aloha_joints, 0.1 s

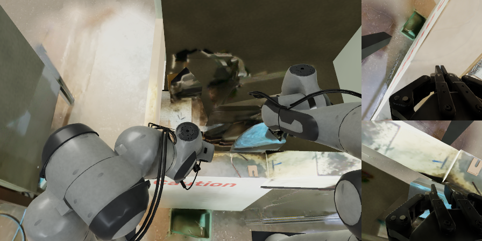R joints 7 -1 -6 -142 -10 130 -20, 413 -333 367, -20 -13 -97, -47 88 -2, 21. L joints -57 15 12 -149 -17 166 27, 329 22 253, 3 -4 -100, 85 53 1, 5. Camera -6 34 1321, 44 3 -90, 5 -100 -1
[-0.997, 0.263, 0.203, -2.605, -0.300, 2.904, 0.479, 0.05, 0.126, -0.017, -0.108, -2.484, -0.179, 2.266, -0.353, 0.24]

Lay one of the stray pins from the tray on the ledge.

[-0.966, 0.252, 0.180, -2.623, -0.330, 2.912, 0.515, 0.00, 0.126, -0.017, -0.108, -2.485, -0.179, 2.267, -0.353, 0.25]
